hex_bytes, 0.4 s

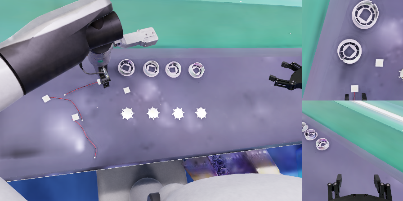R 549 570 269, -55 57 60, 74 0 68, 69. L -27 656 245, 0 100 0, 45 0 -89, 28. Camera 707, 19 95 25, 98 -20 0

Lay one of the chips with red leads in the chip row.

8008008008008008000007ED8009A48047EA839984
